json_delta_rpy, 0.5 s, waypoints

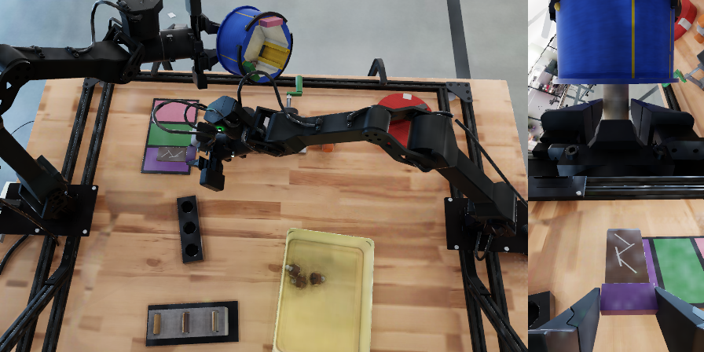R 121 172 79, 3 81 -59, 100 -3 2, 37. L 319 86 226, 34 -91 -22, -54 0 -84, 30. Camera -232 -10 863, 37 3 -93, 4 -100 -1

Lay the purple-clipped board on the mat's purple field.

{"right": {"position": {"x": 20.8, "y": 39.7, "z": -55.1}, "rotation": {"roll": 0.9, "pitch": -0.1, "yaw": 0.9}, "grip": 0.00}, "left": {"position": {"x": 0.0, "y": -0.1, "z": -0.2}, "grip": 0.00}}
